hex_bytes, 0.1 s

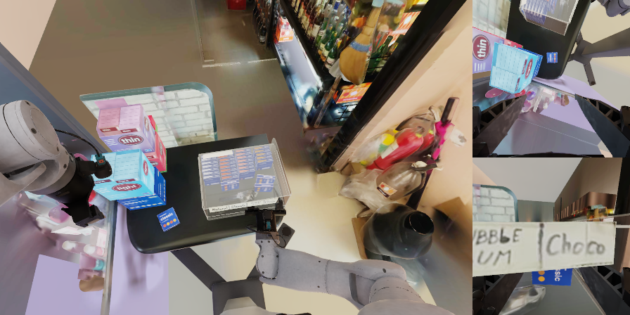R 101 782 297, 1 -6 100, 100 0 -1, 68. L -313 484 156, -9 100 4, 49 8 -87, 82. Camera 868, 0 88 48, 100 0 0

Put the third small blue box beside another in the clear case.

7F481483E7CA802806359800800800800800800000
